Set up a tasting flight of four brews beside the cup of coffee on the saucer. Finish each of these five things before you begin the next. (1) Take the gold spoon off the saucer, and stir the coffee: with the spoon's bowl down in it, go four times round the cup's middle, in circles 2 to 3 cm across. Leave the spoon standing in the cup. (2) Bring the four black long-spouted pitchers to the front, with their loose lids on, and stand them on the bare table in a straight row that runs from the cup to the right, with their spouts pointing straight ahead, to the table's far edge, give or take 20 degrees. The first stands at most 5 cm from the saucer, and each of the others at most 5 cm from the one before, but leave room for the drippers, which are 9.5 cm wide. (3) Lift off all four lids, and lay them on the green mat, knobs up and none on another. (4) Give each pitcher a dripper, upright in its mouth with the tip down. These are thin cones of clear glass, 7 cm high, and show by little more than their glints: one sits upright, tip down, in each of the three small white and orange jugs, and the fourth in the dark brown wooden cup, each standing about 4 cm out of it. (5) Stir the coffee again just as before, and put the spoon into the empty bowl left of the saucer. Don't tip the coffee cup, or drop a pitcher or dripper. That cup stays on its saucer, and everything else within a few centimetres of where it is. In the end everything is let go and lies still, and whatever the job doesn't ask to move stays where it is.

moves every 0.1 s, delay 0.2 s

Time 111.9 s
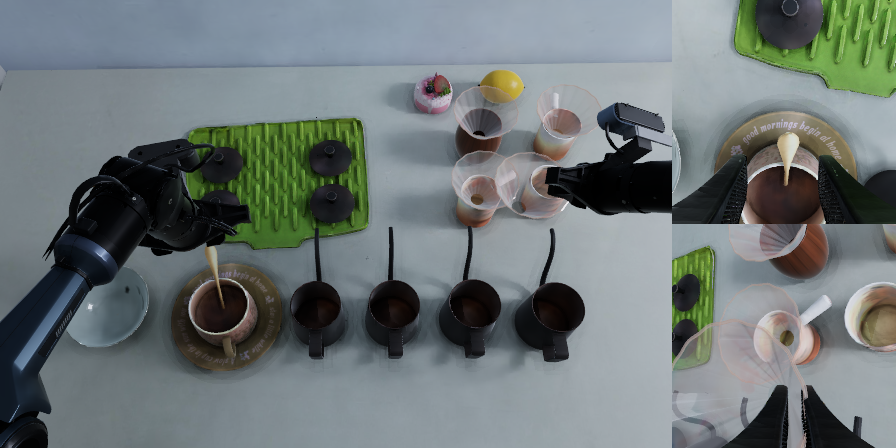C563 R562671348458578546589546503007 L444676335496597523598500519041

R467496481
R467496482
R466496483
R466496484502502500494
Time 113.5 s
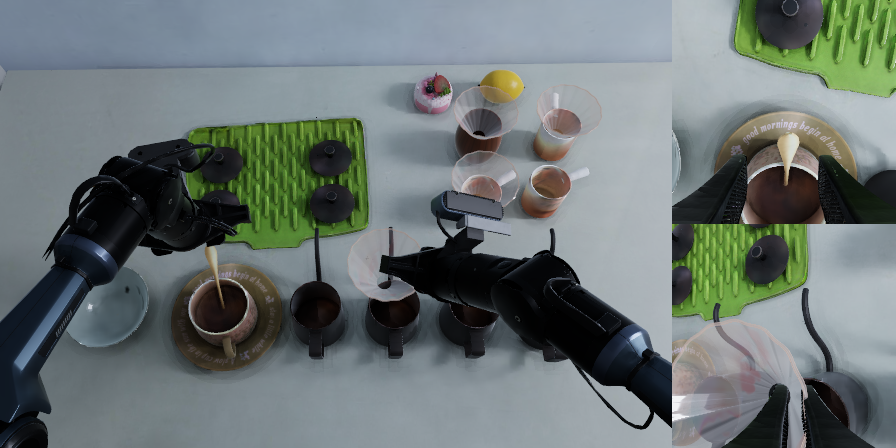C563 R512674322461580545590544500007 L444676335496597523598500519041

R470493497503501503494
R474493499503501503494
R476493500503500502494
R477493500503500502494
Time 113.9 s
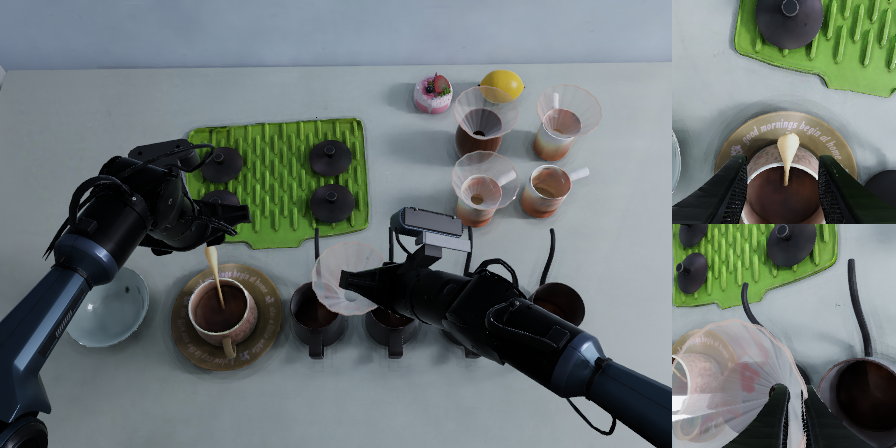C563 R504675320461580546590544499007 L444676335496597523598500519041

R480494499503500502494
R484494500503500502494
R486494501
R486493502
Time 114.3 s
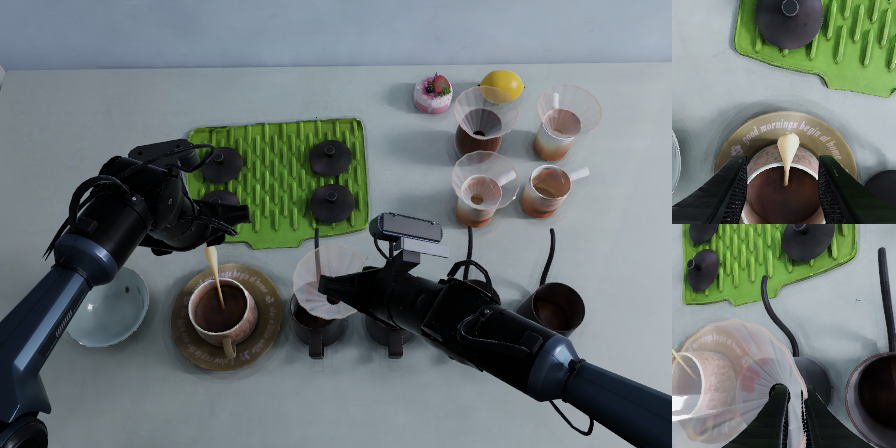C563 R499675318461579547590544499007 L444676335496597523598500519041

R486493501
R487493501
R488494501
R492494502
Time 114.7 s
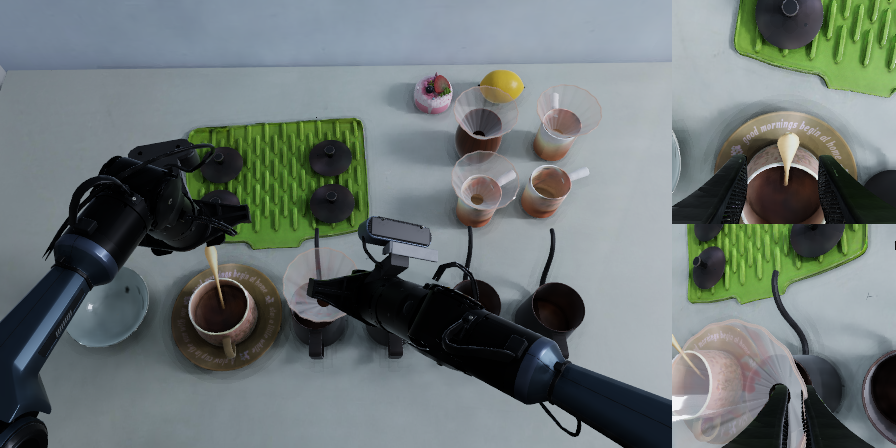C563 R495676318461579547589545500007 L444676335496597523598500519041

R494494503
R496494504
R496493504
R496493503
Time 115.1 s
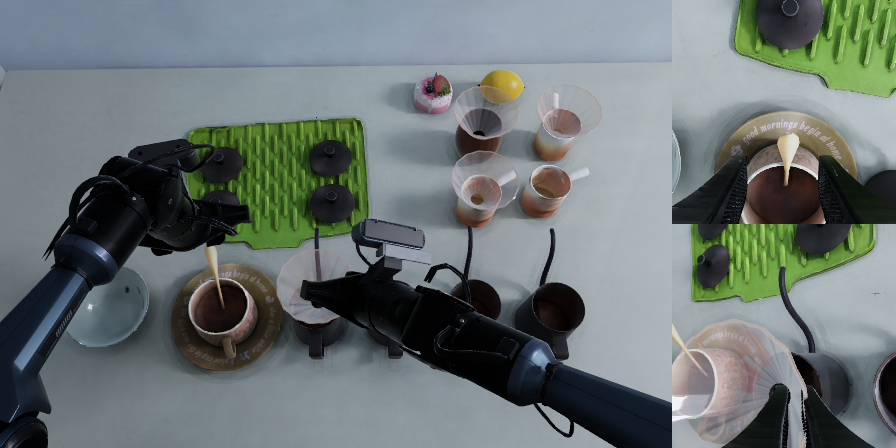C563 R494676318461579547589545500007 L444676335496597523598500519041

R497493503
R498495503
R499497502
hold
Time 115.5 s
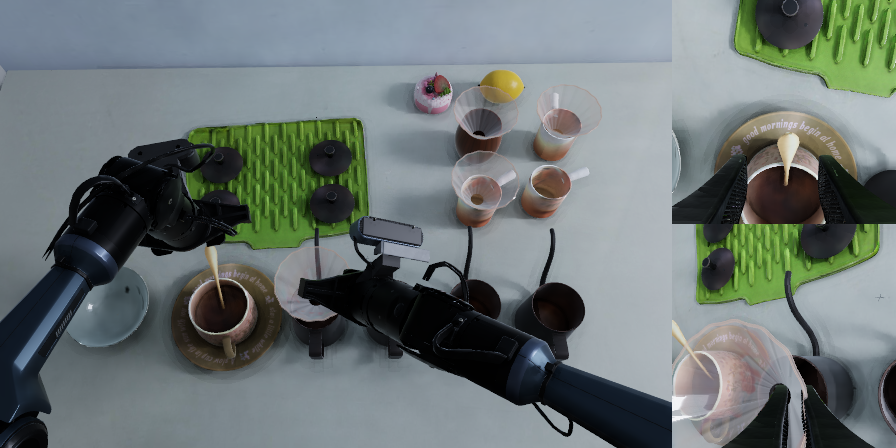C563 R493674318460578548589546501007 L444676335496597523598500519041

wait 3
R501506500
R501512499
R502522498
R502528498
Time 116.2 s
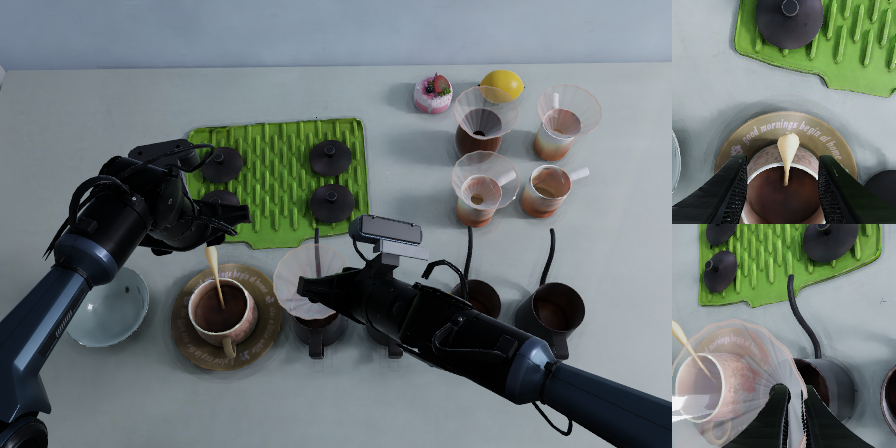C563 R494675319461578549589545501007 L444676335496597523598500519041

R500525497
R499521498
R498517498
R498515498
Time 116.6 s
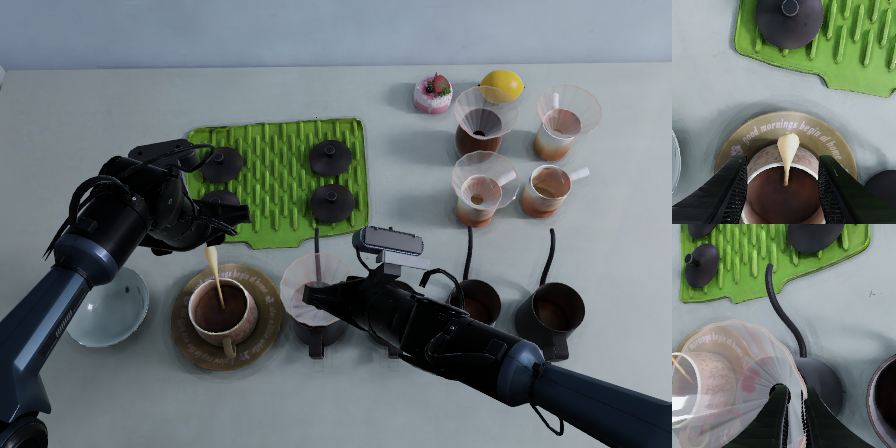C563 R495682319461578549590544500007 L444676335496597523598500519041

R499514497
R499513497
R499510497
R499510497
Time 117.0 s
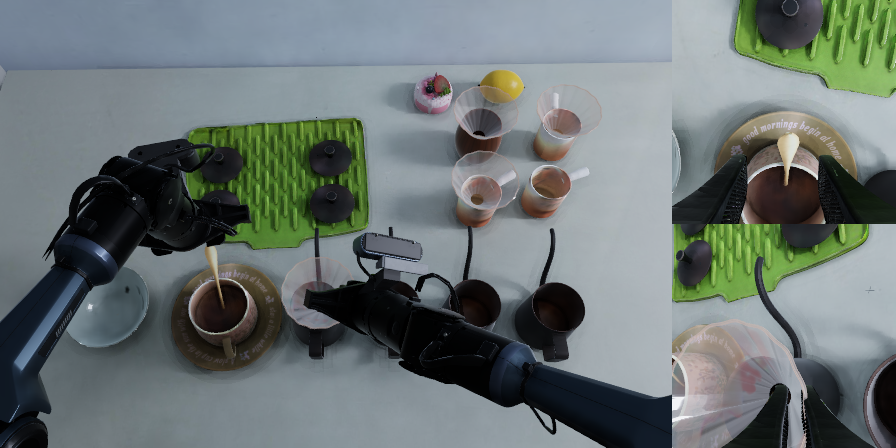C563 R494686319461578550589545500007 L444676335496597523598500519041

R499510496
R500511496
R500509496
R500507497
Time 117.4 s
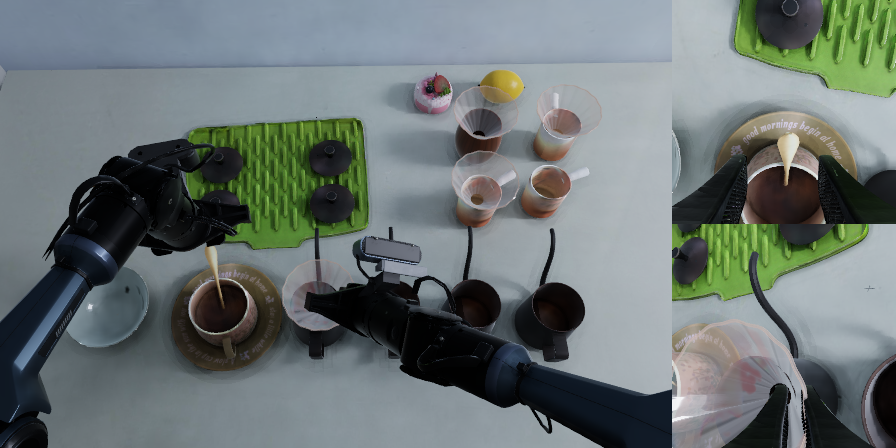C563 R494688319460577550589545500007 L444676335496597523598500519041

R501506497
R501505497
R501505497
R501505497
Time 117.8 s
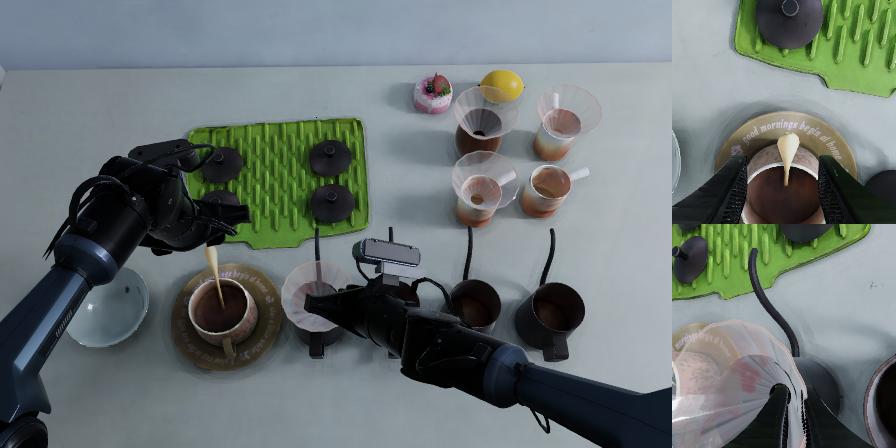C563 R494689319460577550589546501007 L444676335496597523598500519041

R501504497
R501503498
R501502499
hold
hold
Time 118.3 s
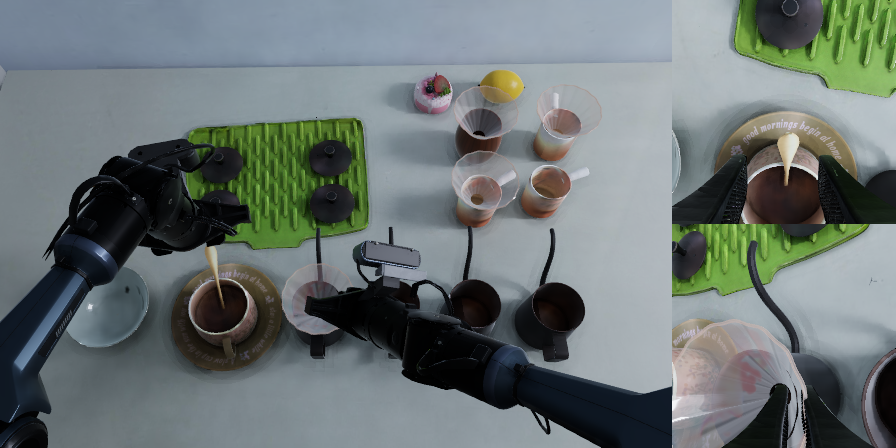C563 R494690318460577549589546501007 L444676335496597523598500519041

hold
R501500500499500499522
R501500500499500499522
R501500500500500500516
hold
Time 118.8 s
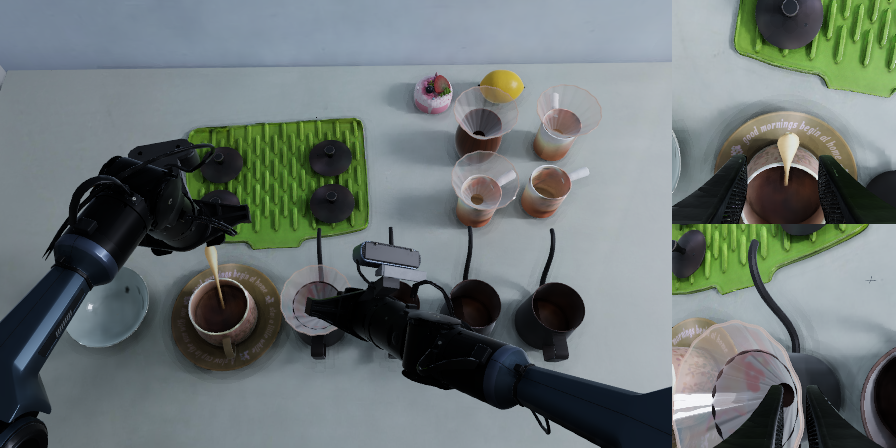C563 R494690318460578548589545501026 L444676335496597523598500519041

hold
hold
hold
R504492499
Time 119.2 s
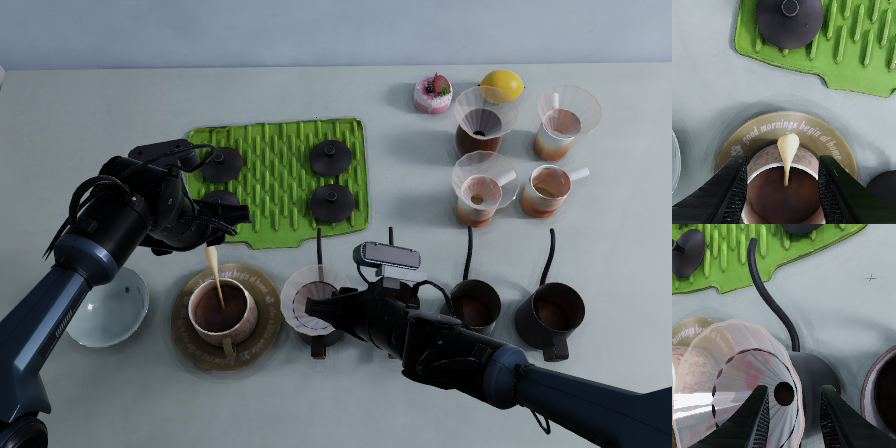C563 R494690318460578549589546500027 L444676335496597523598500519041

R508485497
R518479501499500499500
R527478507
R534485516497501499500
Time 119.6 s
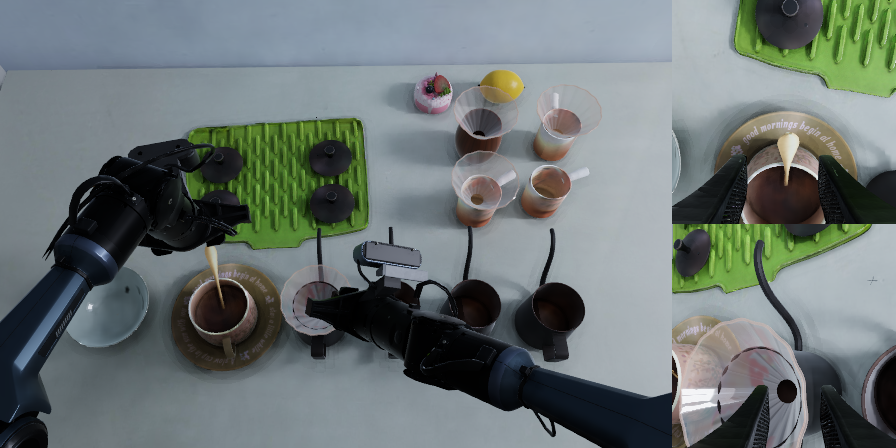C563 R496685318459577548589546502027 L444676335496597523598500519041

R535491520496501499500
R535496523496501499500
R535498523496501499500
R534497523496500500500
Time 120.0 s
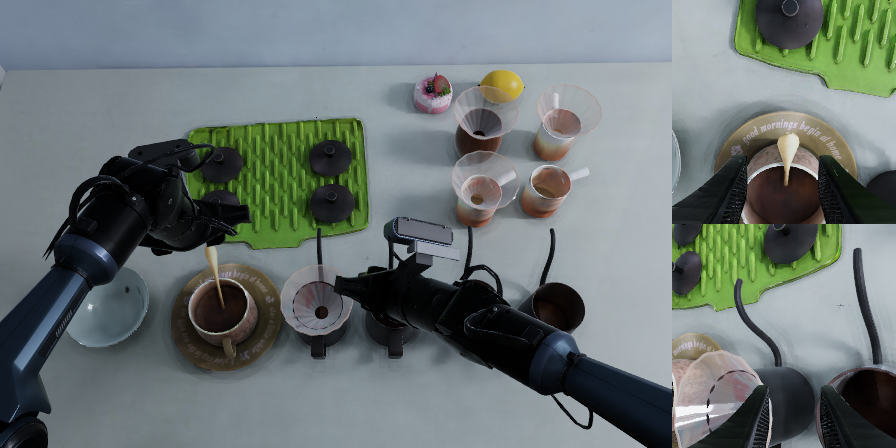C563 R507683324460580546589545498027 L444676335496597523598500519041

R533496523496500500500
R531494524496500501500
R530492525497500501500
R530493526497500501500
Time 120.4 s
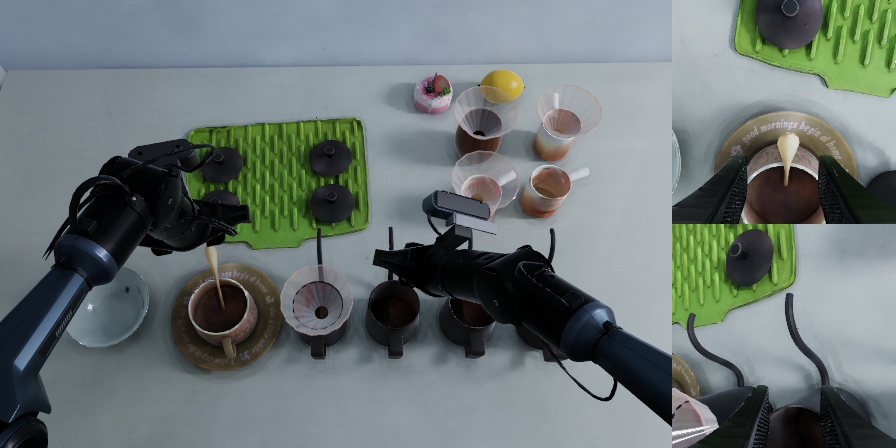C563 R519683332461582542589545496027 L444676335496597523598500519041

R530496525496500501500
R530497525496500501500
R529497525496499501500
R529496525496499501500
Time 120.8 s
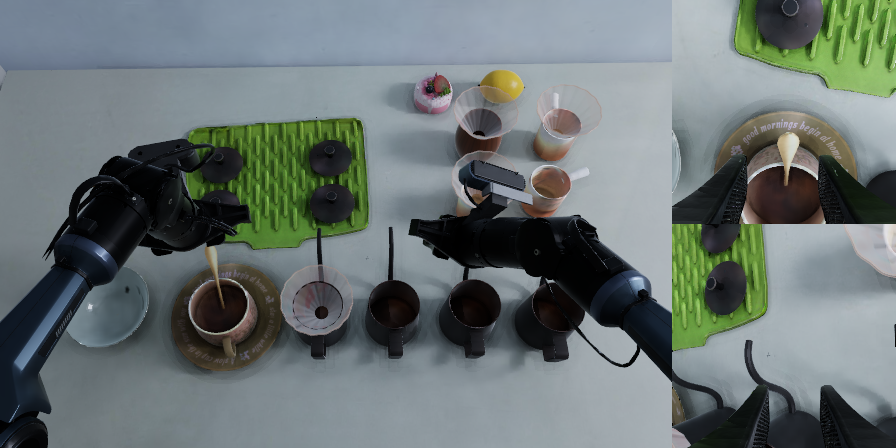C563 R529682339461583540589545494027 L444676335496597523598500519041

R529496525496500501500
R530496525496500501500
R530496525496500501500
R530496525496500501500
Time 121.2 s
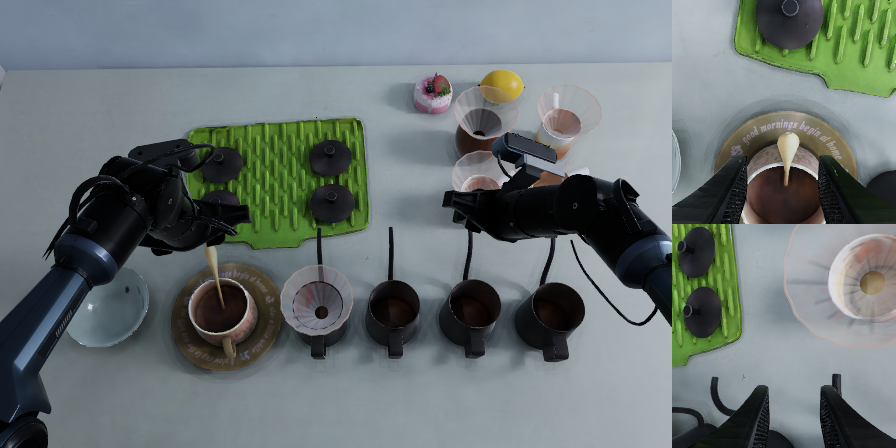C563 R540681347461584537589545491027 L444676335496597523598500519041

R528496523496500501500
R519497516497500501500
R516497513497499501500
R514497512
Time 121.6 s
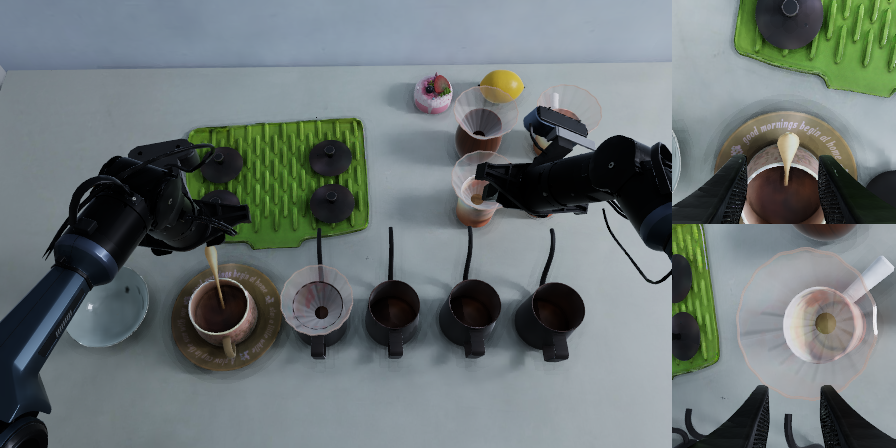C563 R550681354461586534589545489027 L444676335496597523598500519041

R514497512498499501500
R512497510
R510497508
R508497506499500501500
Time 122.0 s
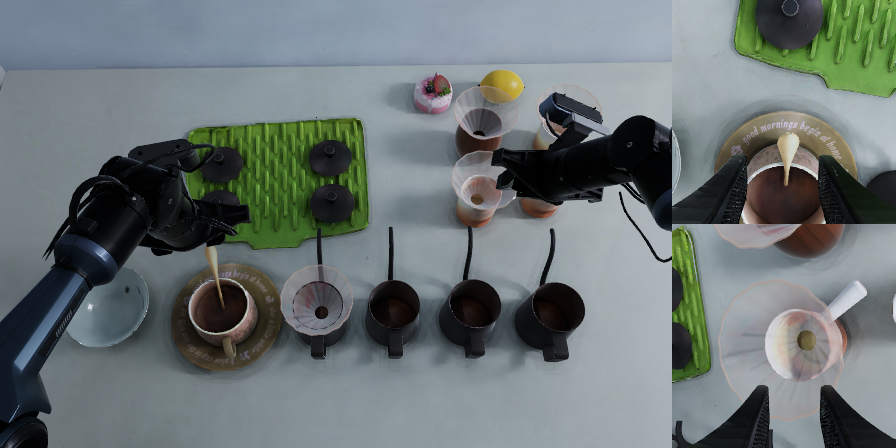C563 R554680358461586532589545488027 L444676335496597523598500519041

R507497506
R507497506
R508498506499499501500
R507498506
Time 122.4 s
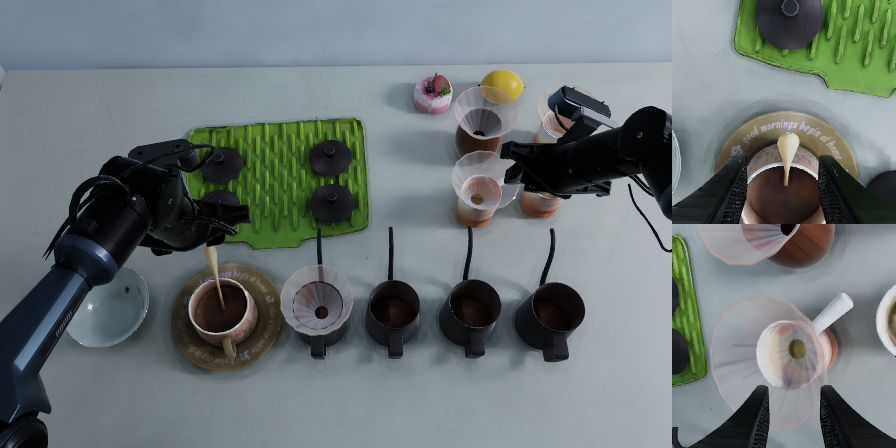C563 R556680359461586532588545487027 L444676335496597523598500519041

R504498504
R502497502
R501497501
R501498501
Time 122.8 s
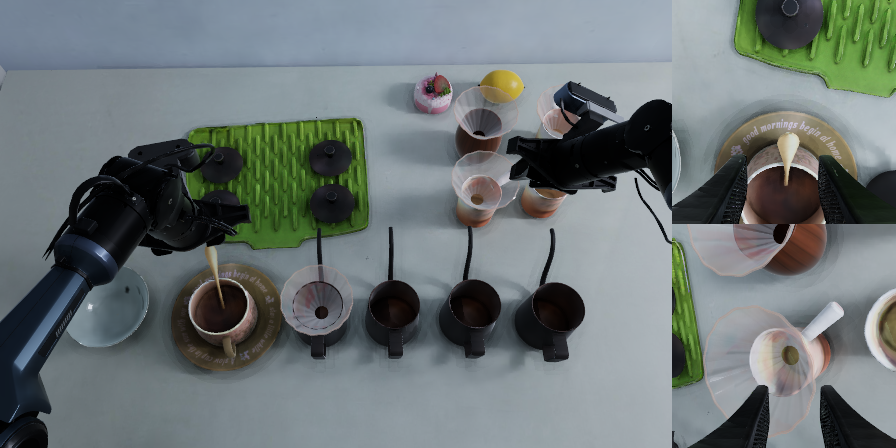C563 R558680361460587531588545487027 L444676335496597523598500519041

R500498501
R500498501
R500498500
hold
hold
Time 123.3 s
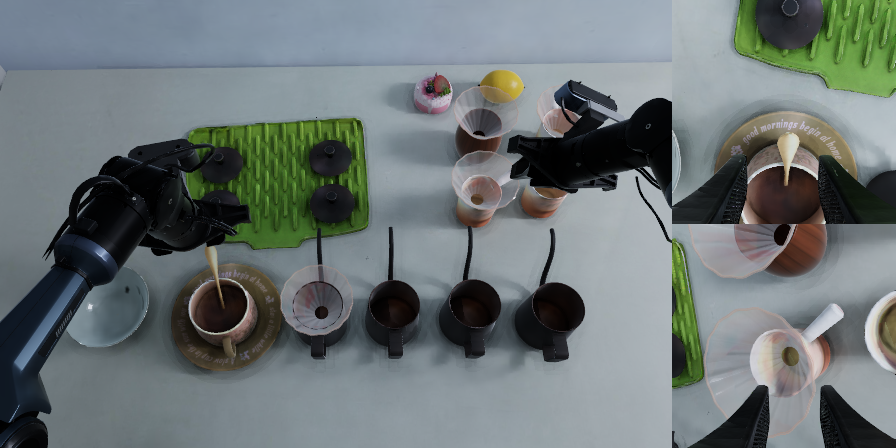C563 R558680361460586531589545488027 L444676335496597523598500519041

hold
hold
hold
hold
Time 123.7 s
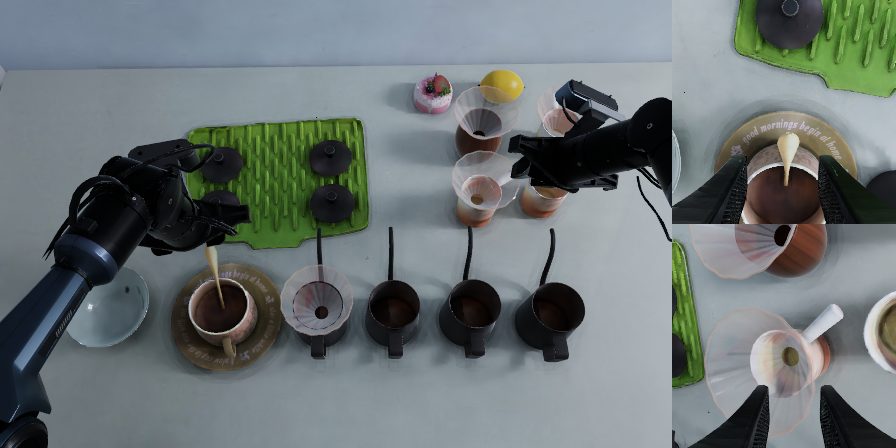C563 R558680361460586531588545488027 L444676335496597523598500519041

R500507501
R500514502
R498520501
R497522502
R497520503
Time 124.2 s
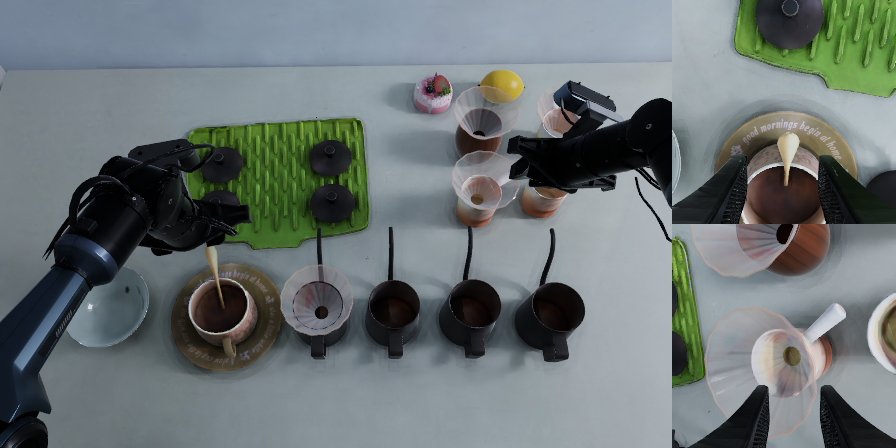C563 R558682361459586530588546489027 L444676335496597523598500519041

R497517503
R497514503
R497511502
R496510501
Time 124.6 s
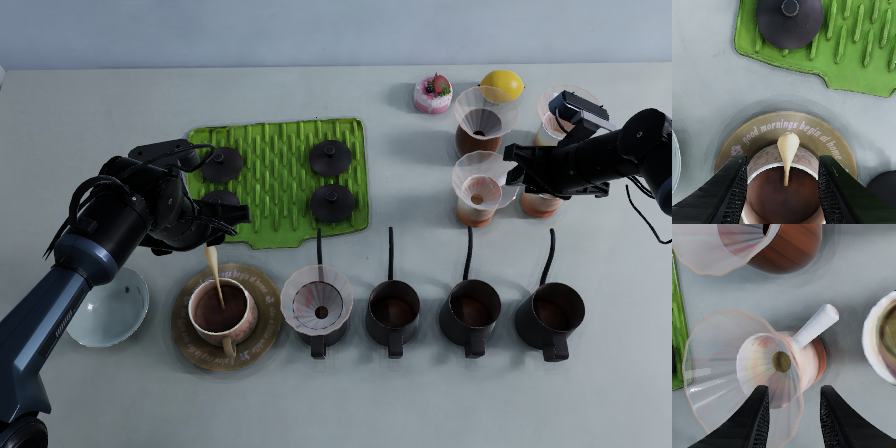C563 R558687362459586530588546488027 L444676335496597523598500519041

R495511501
R494512501
R494511501
R495509501
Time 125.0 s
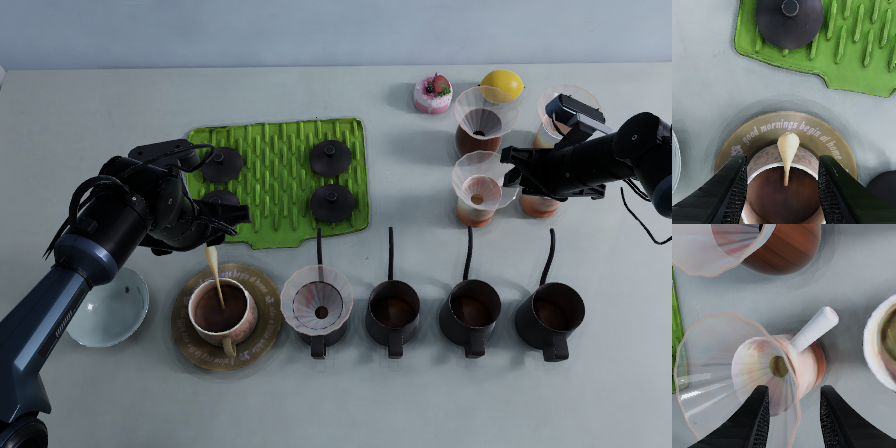C563 R557689362459586530588546488027 L444676335496597523598500519041

R497506500
R498505500
R498505500
R498504500
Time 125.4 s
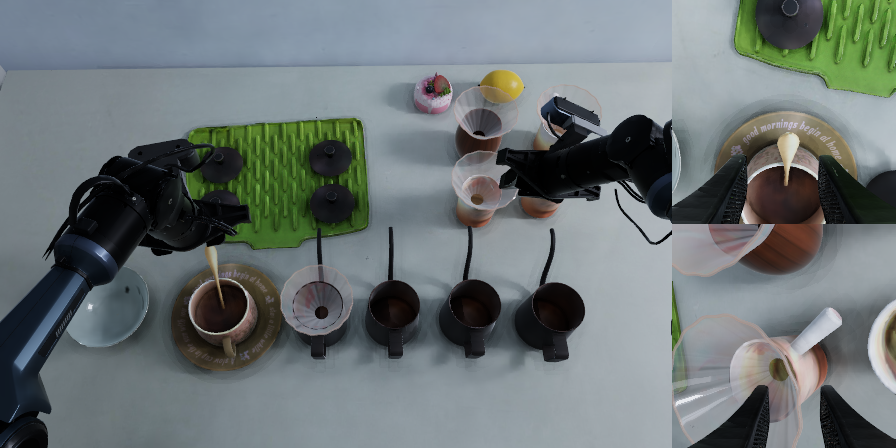C563 R556690362459586530588546488027 L444676335496597523598500519041

R498504499
R499502499
hold
hold
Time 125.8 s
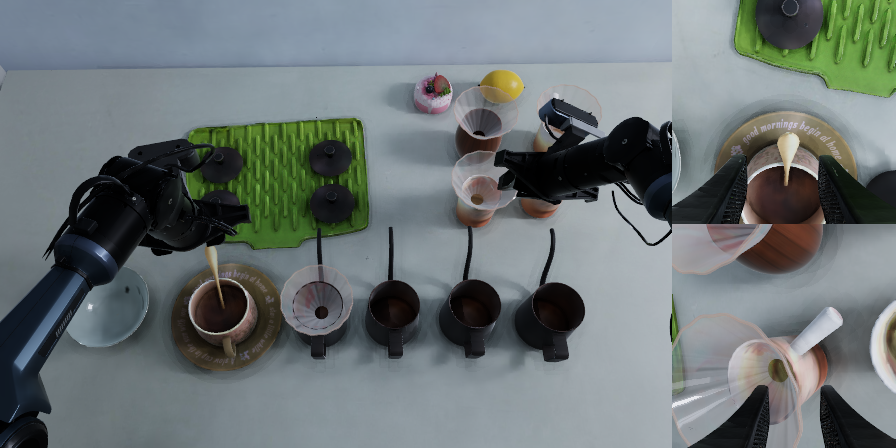C563 R556691362460586531588546487027 L444676335496597523598500519041

hold
R500500500499501500472
R500500500499501500472
R500500500500501500486
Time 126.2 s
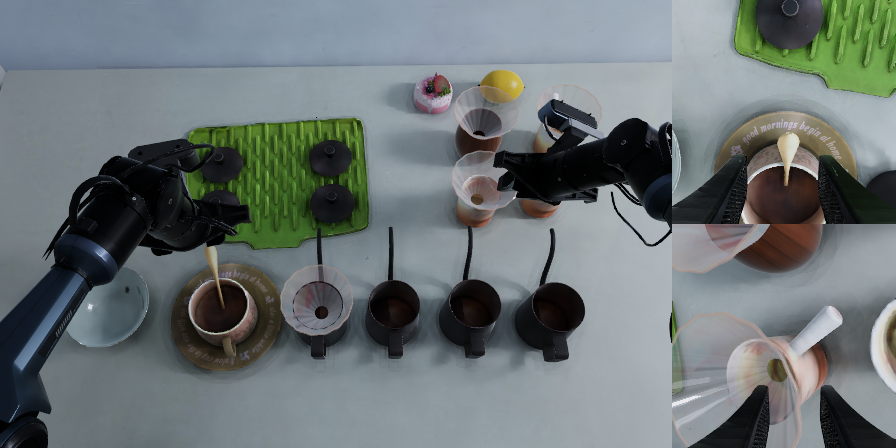C563 R556691362460586531588545487014 L444676335496597523598500519041

R501500500500500500495
R501500500500500500495
R501500500500500500495
R501492500
R500484500
R500472499
R500460500
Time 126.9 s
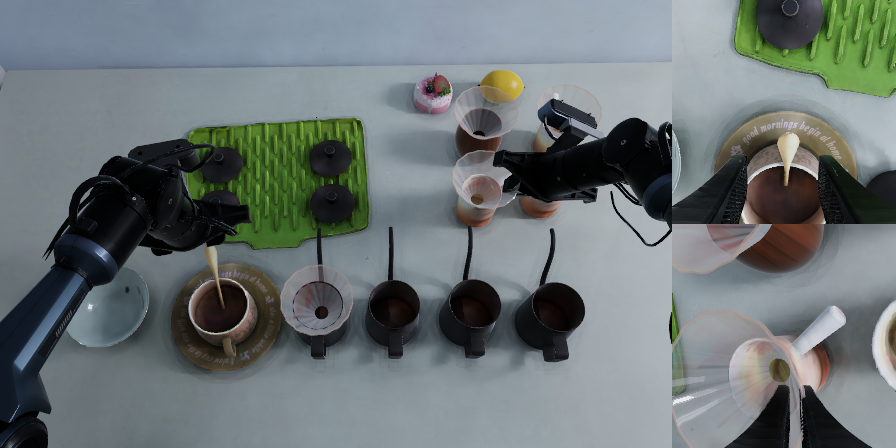C563 R556690362460586530588545486005 L444676335496597523598500519041

R498452497
R496449494
R489457484
R483466476
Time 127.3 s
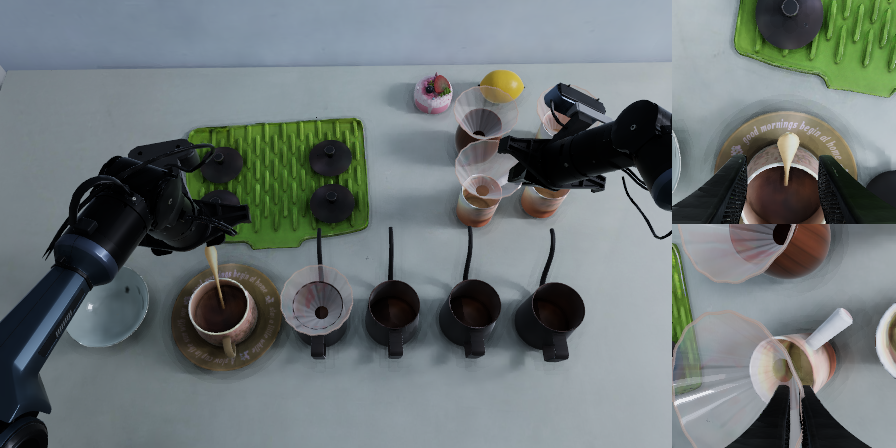C563 R556680362460587530588545486005 L444676335496597523598500519041

R478477470
R477487466
R477493466500501500496
R477494468
